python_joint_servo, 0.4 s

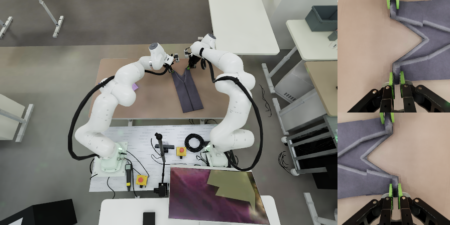R joints -5 39 16 -84 16 121 -94, 696 -226 22, -5 40 -91, 99 11 -1, 12. L joints -31 47 -2 -73 -23 136 60, 666 -76 21, 9 -39 -91, -97 -24 0, 14. Camera -240 -25 1150, 41 -1 -91, -3 -100 0
right.servo_j([-0.087, 0.685, 0.278, -1.469, 0.287, 2.113, -1.648])
right.gripper.move(0.012)
left.servo_j([-0.541, 0.824, -0.035, -1.266, -0.395, 2.368, 1.046])
left.gripper.move(0.014)

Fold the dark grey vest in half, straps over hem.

right.servo_j([-0.087, 0.636, 0.278, -1.387, 0.278, 1.973, -1.649])
right.gripper.move(0.000)
left.servo_j([-0.532, 0.758, -0.033, -1.216, -0.374, 2.245, 1.044])
left.gripper.move(0.000)
